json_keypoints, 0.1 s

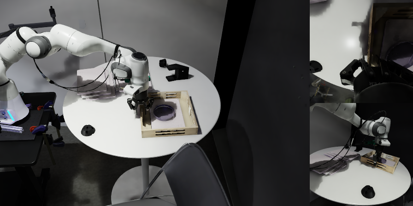R 756 -138 37, -1 0 -100, 100 9 -1, 44. Camera 828 -1202 1006, 0 76 -65, 100 0 0
{"arm": {"points": [756.7, -137.6, 156.9, 724.4, -141.0, 37.1, 787.7, -135.0, 36.7]}}

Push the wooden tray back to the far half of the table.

{"arm": {"points": [757.7, -138.3, 160.6, 725.5, -142.2, 40.8, 788.8, -135.8, 40.5]}}
